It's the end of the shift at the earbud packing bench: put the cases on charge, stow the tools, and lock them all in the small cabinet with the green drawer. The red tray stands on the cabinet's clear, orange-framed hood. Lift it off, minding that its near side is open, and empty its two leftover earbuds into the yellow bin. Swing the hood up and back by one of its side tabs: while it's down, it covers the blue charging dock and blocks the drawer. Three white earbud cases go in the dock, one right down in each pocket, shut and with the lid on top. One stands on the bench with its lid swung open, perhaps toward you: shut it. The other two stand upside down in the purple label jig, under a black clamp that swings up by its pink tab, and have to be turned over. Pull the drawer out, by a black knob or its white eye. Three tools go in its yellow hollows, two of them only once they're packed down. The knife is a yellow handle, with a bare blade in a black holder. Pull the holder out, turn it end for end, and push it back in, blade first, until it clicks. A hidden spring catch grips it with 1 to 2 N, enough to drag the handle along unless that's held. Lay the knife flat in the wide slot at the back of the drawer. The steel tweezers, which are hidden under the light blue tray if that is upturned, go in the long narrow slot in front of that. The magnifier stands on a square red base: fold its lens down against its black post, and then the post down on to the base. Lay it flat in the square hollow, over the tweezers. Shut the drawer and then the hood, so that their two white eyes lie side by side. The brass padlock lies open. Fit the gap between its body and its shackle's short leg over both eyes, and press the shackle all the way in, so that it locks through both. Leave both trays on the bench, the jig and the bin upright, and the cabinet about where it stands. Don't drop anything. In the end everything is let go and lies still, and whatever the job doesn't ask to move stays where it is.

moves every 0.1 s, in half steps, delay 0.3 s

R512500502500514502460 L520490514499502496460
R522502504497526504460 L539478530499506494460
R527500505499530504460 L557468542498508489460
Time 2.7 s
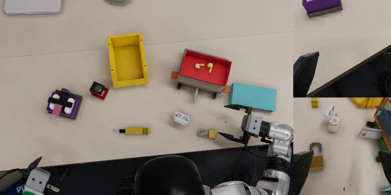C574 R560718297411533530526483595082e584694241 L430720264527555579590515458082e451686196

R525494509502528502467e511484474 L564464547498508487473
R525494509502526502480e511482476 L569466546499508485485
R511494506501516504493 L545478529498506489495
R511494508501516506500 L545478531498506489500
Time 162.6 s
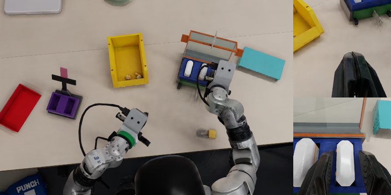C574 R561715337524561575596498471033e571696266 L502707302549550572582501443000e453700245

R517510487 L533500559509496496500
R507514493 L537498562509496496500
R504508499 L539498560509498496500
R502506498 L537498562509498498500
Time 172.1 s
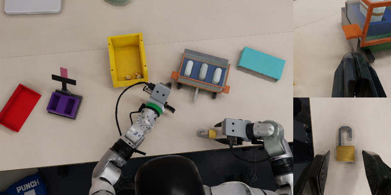C574 R556726287429571505508500600041e591682239 L521724330548532582586502449000e472702256

R496516501
R496514501
R495514503
R495516503
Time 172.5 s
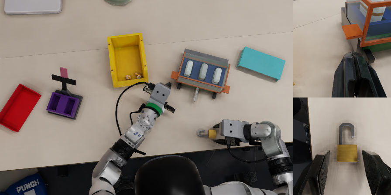C574 R555730287429571505508501600041e590684240 L521724330548532582586502449000e472702256

R496512501
R498506502
hold
hold
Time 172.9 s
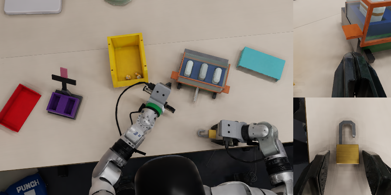C574 R555732287429571505508501600041e590685240 L521724330548532582586502449000e472702256

hold
R498500502500498500460
R500500502500498500460
R500500500500500500474
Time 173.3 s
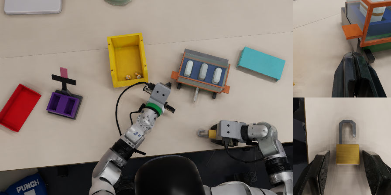C574 R555732287429571505508500600041e589685240 L521724330548532582586502449000e472702256

R500500498500500500474
R500500498500500500474
R495484507504502499490 L506502491498508502500
R491470517506506499490 L514506482495514505500
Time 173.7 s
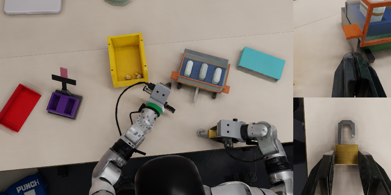C574 R554732287430571505508500600028e589685240 L521724330548532582586502449000e472702256

R477472545517512497490 L519508475493518507500
R465480567523518498490 L521506477493518507500
R467490557520514500490 L516502483495516503500
R473500546515512497490 L515502485495514503500
R478500543515510497490 L513502486495512503500
